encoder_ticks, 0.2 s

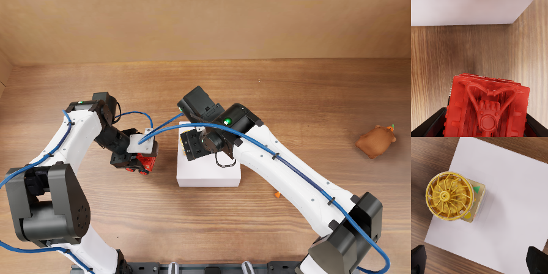R joints 43 102 96 -63 4 22, 313 19 209, 31 18 -93, 33 -94 -7, 79. L joints 4 107 77 -67 22 98, 313 207 97, -9 -40 -91, -100 5 7, 53. Camera 29 6 850, 43 1 -91, -1 -100 -2
2532,3209,3145,1328,2098,2303,79,2093,3265,2924,1281,2303,3161,53

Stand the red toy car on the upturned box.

2505,3108,3055,1331,2129,2445,80,2090,3243,2927,1270,2295,3139,13
